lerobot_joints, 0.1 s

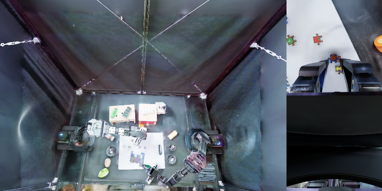R joints 47 40 16 -85 69 143, -189 -23 20, 53 78 -34, -83 56 -1, 0. L joints 0 32 -6 4 71 -158, 9 14 33, 7 13 -99, 91 -42 1, 19. Camera -205 19 1252, 44 -2 -90, 2 -100 4
{"right_j1.pos": 47.2, "right_j2.pos": 39.8, "right_j3.pos": 15.8, "right_j4.pos": -85.5, "right_j5.pos": 69.2, "right_j6.pos": 143.0, "right_grip.pos": 0, "left_j1.pos": 0.3, "left_j2.pos": 32.2, "left_j3.pos": -6.3, "left_j4.pos": 4.0, "left_j5.pos": 71.1, "left_j6.pos": -157.7, "left_grip.pos": 30}

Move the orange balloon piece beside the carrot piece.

{"right_j1.pos": 47.2, "right_j2.pos": 40.0, "right_j3.pos": 15.9, "right_j4.pos": -85.0, "right_j5.pos": 68.8, "right_j6.pos": 143.0, "right_grip.pos": 0, "left_j1.pos": 0.5, "left_j2.pos": 32.1, "left_j3.pos": -6.1, "left_j4.pos": 3.9, "left_j5.pos": 71.2, "left_j6.pos": -157.8, "left_grip.pos": 31}
